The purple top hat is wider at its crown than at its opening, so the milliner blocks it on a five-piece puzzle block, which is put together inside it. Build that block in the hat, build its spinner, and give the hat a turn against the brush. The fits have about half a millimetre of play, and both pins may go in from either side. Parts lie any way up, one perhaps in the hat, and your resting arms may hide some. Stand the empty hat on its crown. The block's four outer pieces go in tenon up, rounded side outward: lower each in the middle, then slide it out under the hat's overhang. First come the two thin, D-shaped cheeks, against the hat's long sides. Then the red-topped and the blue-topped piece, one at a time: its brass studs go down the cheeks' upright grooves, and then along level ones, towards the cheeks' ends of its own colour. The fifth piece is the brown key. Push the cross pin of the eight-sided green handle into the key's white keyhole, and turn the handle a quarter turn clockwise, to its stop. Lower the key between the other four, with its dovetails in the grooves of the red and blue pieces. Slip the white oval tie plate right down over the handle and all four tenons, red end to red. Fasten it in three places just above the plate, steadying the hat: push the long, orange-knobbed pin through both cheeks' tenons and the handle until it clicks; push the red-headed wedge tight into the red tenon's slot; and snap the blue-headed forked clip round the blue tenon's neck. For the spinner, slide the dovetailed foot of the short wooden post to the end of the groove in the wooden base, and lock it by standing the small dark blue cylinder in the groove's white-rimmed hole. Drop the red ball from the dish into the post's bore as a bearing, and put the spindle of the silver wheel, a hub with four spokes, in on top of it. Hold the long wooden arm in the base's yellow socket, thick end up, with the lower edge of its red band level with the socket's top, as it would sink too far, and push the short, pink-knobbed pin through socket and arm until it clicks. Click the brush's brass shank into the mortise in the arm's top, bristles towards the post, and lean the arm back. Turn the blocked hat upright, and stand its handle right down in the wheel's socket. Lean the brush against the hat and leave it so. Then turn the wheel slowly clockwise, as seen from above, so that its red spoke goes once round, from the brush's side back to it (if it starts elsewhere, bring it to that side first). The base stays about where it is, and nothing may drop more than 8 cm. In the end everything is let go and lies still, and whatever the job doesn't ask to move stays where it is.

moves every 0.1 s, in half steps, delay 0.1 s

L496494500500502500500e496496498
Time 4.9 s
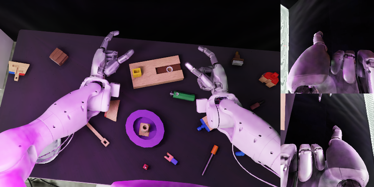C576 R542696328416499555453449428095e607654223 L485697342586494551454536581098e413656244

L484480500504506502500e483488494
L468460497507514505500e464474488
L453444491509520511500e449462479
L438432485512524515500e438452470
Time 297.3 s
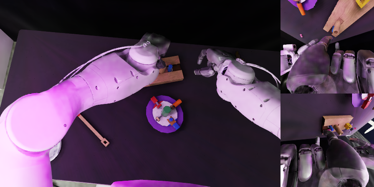C576 R552714329464593503456485411025e597630239 L517702332519598499508499600021e445619263

L441544496505510532500e494508501
L415558495507512546500e494512501
L397560497508514555500e492514501
L383556501511518561500e490516499
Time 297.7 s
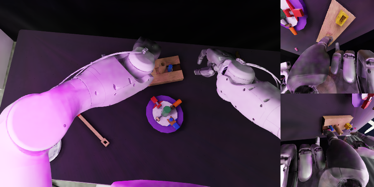C576 R552714329464593503456485411025e597630239 L503711332492600504517498598021e443620263

L380546505513518563500e488516499
L384534507515518561500e490516499
L398520509514518555500e490514499
L416510509513514547500e492512499
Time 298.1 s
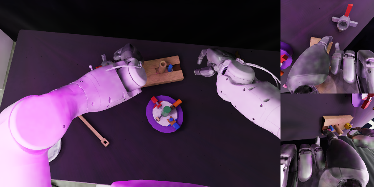C576 R552714329464593503456485411025e597630239 L478719333450585518532499595021e442623263

L439502509510510535500e494510499
L464500506506508521500e496506498
L486500502503502508500e498502500
hold
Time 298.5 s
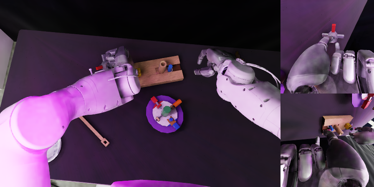C576 R552714329464593503456485411025e597630239 L468720335434570527539500592021e440625262

hold
hold
hold
L498500502500500500529
L496498502500498500529
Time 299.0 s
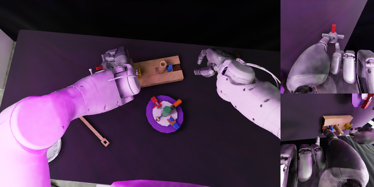C576 R552714329464593503456485411025e597630239 L467720335434570527538500592029e440625262

L498500500500498500515
hold
L496510502
L490520505
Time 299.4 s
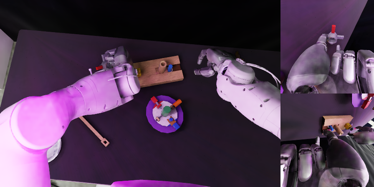C576 R552714329464593503456485411025e597630239 L467720335434570527538500593049e440626262

L492520503
L496516502
L496516502
L496514500
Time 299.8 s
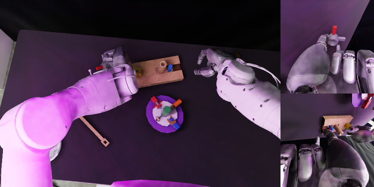C576 R552714329464593503456485411025e597630239 L465724336434570526537500593049e441628262

L496512500
L498508502
L498506500
L500502500500500500460e492510499
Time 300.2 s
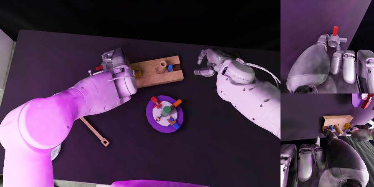C576 R552714329464593503456485411025e597630239 L464726336434570526538500593049e441630262

L500500500500500500460e492508499
L498502500500500500469
L500502500500500500469
L500502498500500500469
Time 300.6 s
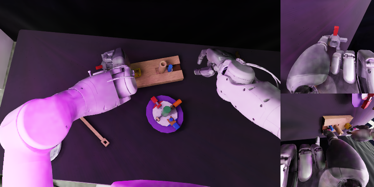C576 R552714329464593503456485411025e597630239 L464726336434570527538500593035e440630262

L500492498
L500484500
L500476502
L500472502
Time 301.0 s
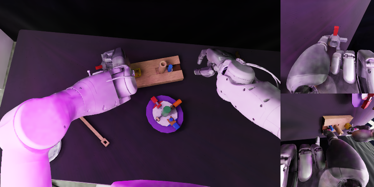C576 R552714329464593503456485411025e597630239 L464724336434570526538501593035e439629262

L498468504
L498468504
L500468502
L500478502
